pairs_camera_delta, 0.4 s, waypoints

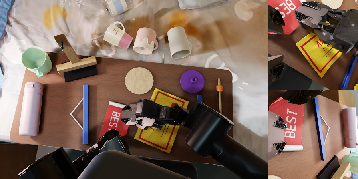R -35 95 840, -74 5 67, 16 -95 25, 0. L -38 194 794, 46 -5 89, 50 84 -21, 49. Camera 925, 0 -26 -97

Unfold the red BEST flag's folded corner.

R: position x=+5 y=+0 z=+6 rotation rx=-0.1 ry=+1.2 rz=+0.2 | L: position x=-5 y=+23 z=+15 rotation rx=-2.1 ry=-1.1 rz=+0.6 grip=-1
